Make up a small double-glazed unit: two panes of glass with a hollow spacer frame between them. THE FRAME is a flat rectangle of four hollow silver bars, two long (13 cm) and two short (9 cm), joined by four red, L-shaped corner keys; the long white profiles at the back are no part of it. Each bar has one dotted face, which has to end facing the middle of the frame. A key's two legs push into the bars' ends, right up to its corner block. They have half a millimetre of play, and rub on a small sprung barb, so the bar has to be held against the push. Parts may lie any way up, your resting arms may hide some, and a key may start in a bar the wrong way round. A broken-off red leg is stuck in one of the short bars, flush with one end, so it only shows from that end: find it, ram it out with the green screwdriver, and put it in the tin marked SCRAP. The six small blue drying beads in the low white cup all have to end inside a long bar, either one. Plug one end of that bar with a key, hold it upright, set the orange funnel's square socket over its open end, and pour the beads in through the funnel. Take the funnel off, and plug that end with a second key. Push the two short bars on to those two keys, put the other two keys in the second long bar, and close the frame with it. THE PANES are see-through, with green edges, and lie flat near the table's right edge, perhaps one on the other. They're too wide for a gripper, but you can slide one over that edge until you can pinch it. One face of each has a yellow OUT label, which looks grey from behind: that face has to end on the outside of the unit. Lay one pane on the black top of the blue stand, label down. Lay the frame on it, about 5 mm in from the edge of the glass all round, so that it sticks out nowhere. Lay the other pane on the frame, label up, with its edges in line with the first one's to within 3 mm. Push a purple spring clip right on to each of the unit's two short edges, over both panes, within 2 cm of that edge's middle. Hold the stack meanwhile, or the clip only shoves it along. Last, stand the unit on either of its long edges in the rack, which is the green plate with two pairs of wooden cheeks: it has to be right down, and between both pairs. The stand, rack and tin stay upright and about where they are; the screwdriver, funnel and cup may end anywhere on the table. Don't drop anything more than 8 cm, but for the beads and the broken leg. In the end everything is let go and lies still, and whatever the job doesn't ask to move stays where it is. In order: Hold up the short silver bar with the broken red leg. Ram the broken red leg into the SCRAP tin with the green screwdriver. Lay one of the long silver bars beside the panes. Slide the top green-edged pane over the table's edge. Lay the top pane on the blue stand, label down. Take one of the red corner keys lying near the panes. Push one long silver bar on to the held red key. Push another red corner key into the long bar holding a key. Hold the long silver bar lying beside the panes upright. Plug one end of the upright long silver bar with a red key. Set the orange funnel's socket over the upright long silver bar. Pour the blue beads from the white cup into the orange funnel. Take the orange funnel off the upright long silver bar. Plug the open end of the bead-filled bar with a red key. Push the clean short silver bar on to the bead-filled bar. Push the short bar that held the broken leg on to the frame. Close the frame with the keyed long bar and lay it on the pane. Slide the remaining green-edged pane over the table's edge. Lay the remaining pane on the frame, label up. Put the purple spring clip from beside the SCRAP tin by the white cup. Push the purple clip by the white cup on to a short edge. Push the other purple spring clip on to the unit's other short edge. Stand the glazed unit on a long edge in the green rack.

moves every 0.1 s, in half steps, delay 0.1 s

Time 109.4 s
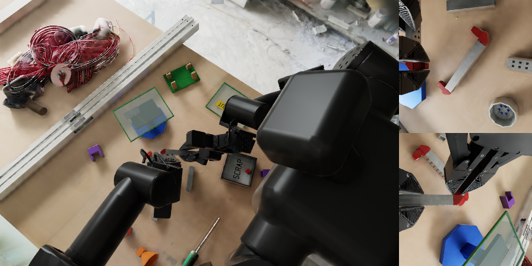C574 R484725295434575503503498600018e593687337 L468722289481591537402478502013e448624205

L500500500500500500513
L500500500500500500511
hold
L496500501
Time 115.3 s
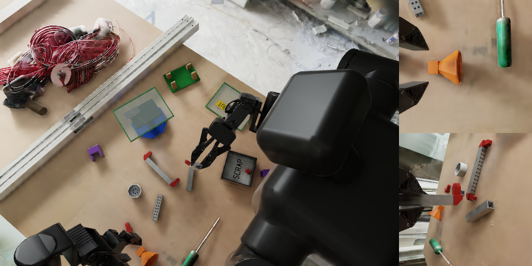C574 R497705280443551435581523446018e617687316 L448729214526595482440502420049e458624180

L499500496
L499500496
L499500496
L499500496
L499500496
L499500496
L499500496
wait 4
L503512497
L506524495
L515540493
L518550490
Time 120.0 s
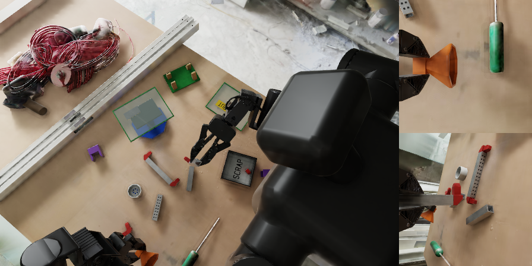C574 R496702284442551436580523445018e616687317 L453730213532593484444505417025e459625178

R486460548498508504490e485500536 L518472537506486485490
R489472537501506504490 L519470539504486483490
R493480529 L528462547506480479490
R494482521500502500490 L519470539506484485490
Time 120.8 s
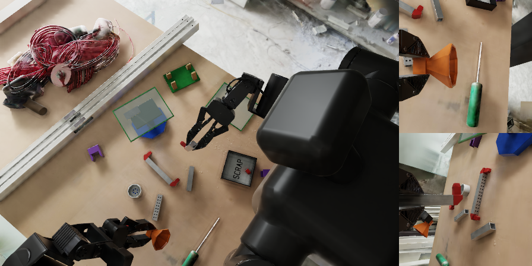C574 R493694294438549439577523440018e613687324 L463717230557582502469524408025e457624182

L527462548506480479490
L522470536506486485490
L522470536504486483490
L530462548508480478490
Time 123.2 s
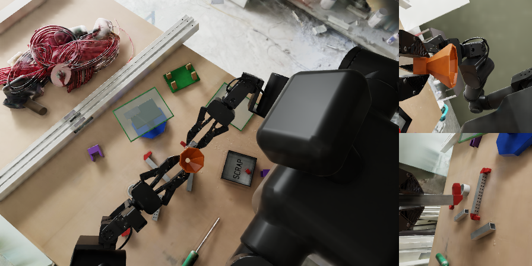C574 R493694294438549439577523440018e613687325 L493674281571513570563533430025e464626172

L520474533503486485490
L522476529506488485490
L518484522504490489490
L515496518502494490490e498514504
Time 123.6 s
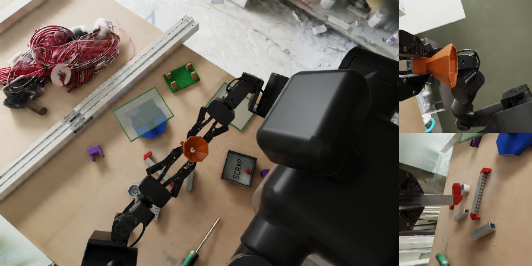C574 R493694294438549439577523440018e613687325 L497669287564504576573528437025e465627172

L510504518501494492490
L508510516501494492490
L507510512501496494490
L504508507
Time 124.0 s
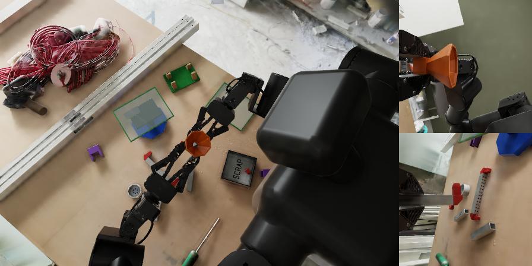C574 R493694294438549439577523440018e613687325 L498669290561500579576526441025e464629173

L501510504
L500512503
L500512503
L501508502
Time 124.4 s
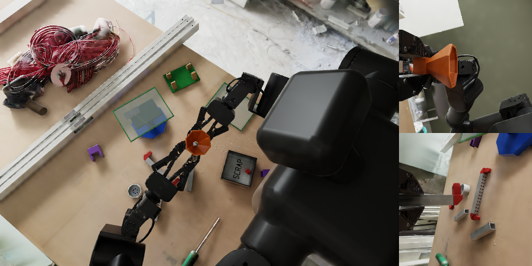C574 R493694294438549439577523440018e613687325 L498671291561499580577525442025e463630175

L501504502
hold
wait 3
L500506500
L498510501500500497490
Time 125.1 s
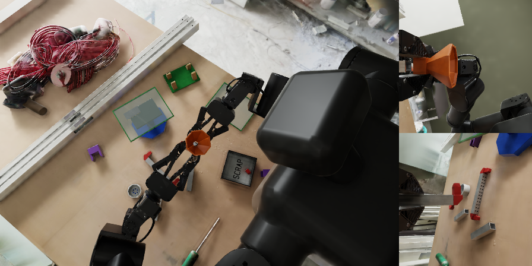C574 R493694294438549439577523440018e613687325 L498672291561499580577525441025e462631176

L498516501
L497516503
L498514501
L500514503
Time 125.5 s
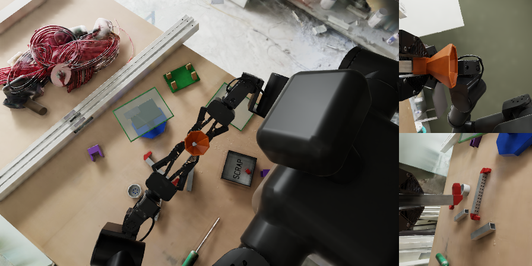C574 R493694294438549439577523440018e613687325 L497675292561498580577524442025e461632178

L501510502
L500508500
L498510501
L498510501
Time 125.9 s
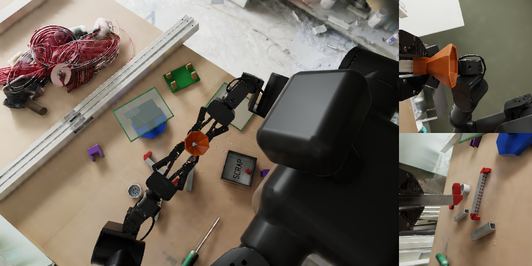C574 R493694294438549439577523440018e613687325 L497676292561498579577524441025e461633179

L500506500
hold
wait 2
L498504501
L497506500
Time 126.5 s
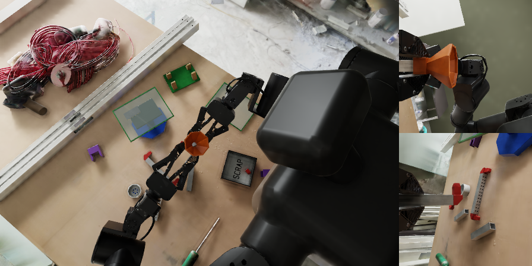C574 R493694294438549439577523440018e613687325 L497678292561498579577524441025e460634180

L497510500
L496512498
L494514499
L493514498499500498490
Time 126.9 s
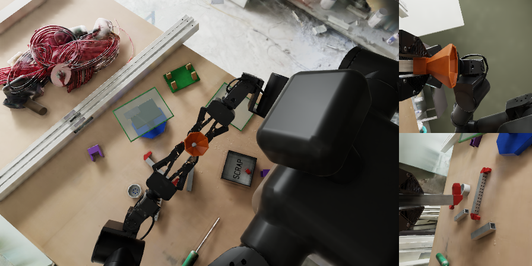C574 R493694294438549439577523441018e613687325 L497679292561498579577524441025e460634181

L493514498
L493514498
L494510499
L494508499
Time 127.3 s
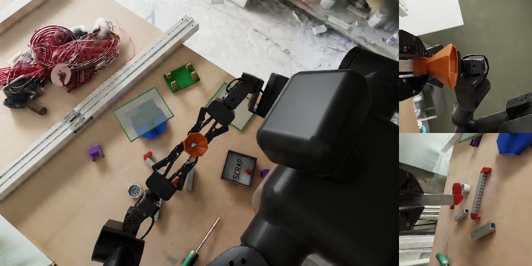C574 R493694294438549439577523441018e613687325 L497680292562497579577524441025e459635182

L494508499
L494508499
L494508499
L494508499
L494506499
L494506499
L496506501
L496506501
L497506500
L496506498
L497504500
L500500500500500500490
L500502500500500500516
L500502500500500500516
L500502500500500500515
L501498502500500500507
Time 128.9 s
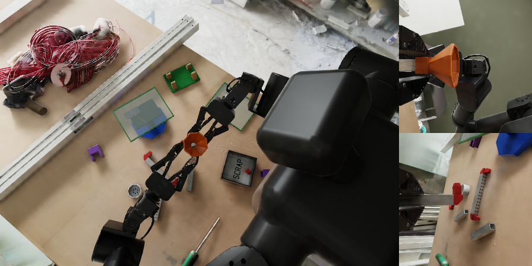C574 R493694294438549439577523440018e613687325 L496680292561497579577524441035e459636182

hold
L503496500
L500496500
hold
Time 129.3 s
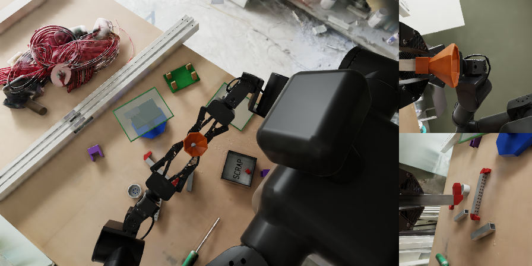C574 R493694294438549439577523440018e613687325 L496680292561497579577523441039e459636182

L494496490
L485498479
L466502463
L455508452497500503500
L462510461
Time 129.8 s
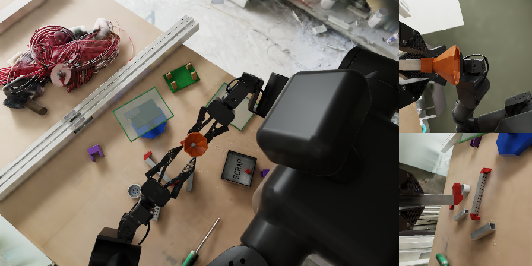C574 R493694294438549439577523440018e613687325 L492681286562498579577523440039e460635180

L459518472491500508500
L453530472483502511500
L451528476486500512500
R501502502 L452530480485502513528
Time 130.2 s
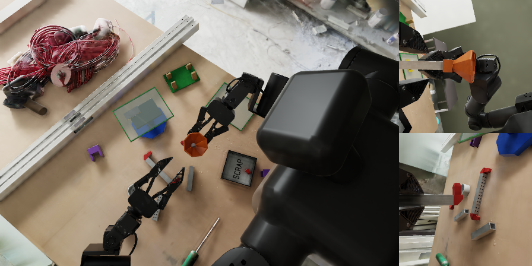C574 R493694294438549439577523440018e613687325 L485686280563506578575522438039e462632177

R500502503499502498490 L451542481479504515528
R501502504 L450536484482502515522
R502504512497504497490e507498505 L449534485482502515509
R500506518495506497490 L448540481479504515500
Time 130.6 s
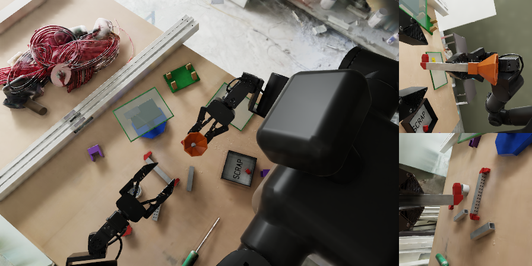C574 R493694294438549439577522440018e613687325 L475695275563524574572519433065e462630176

R501508520496508495490 L449536483482502515500
R500514528495510494490 L450538484480502517500
R501514536492512494490 L449540483478504518500
R501514538492514494490 L449534485482504515500
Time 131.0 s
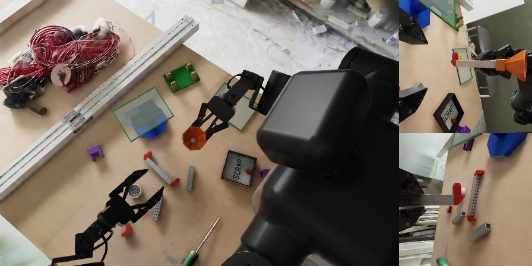C574 R493696299436549441574518435018e614687325 L466705270561542567568515429066e462629176

R501516538491514492490 L450536487482504515500e495506509
R501516541490516491490 L449542483479504515500e493508511
R502516540492514491490 L456540485482504513500
R502514537491514492490 L456542482480504514500
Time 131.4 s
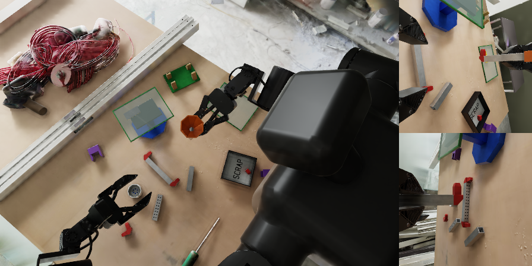C574 R493699307433549445568510427018e615687323 L455713266557558558565511425066e460629178

R501516541490516491490 L452542483479504515500
R502516540491514492490 L452536486480504514500
R500512531493510495490 L458530491483504514500
R501510523493508495490 L464526494486504512500
